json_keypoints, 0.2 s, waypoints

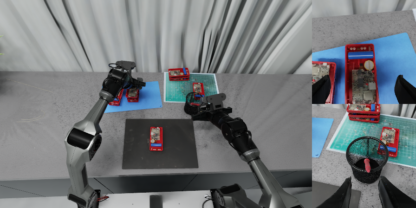R 330 -212 160, 79 18 -59, 23 -97 1, 31. L 499 125 129, 63 -10 -77, -14 -99 2, 80. Camera -95 18 821, 56 -2 -83, -1 -100 2
{"right": {"points": [235.4, -233.2, 231.4, 323.7, -186.8, 160.0, 335.5, -236.3, 160.6]}, "left": {"points": [422.4, 137.6, 221.0, 491.7, 75.9, 130.0, 505.4, 174.5, 128.1]}}

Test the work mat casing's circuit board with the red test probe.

{"right": {"points": [265.5, -234.5, 204.6, 353.9, -187.3, 134.1, 365.4, -235.6, 133.7]}, "left": {"points": [422.3, 137.7, 220.8, 491.7, 75.9, 130.1, 505.4, 174.5, 128.0]}}
